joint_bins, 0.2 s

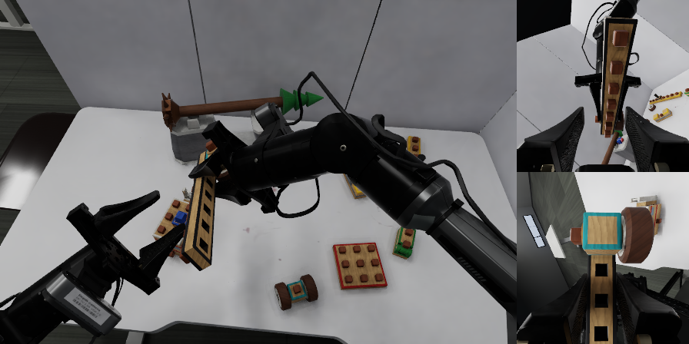R joints 46 99 -92 39 51 49, 259 91 314, 10 79 -60, -27 -56 -78, 31. L joints -19 41 -9 37 -52 20, 187 130 329, 64 -73 24, -33 -55 -77, 51. Camera 13 -10 697, 57 6 -82, 11 -99 0

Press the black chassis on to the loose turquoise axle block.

129 130 124 130 133 134 1 128 128 128 128 128 128 128
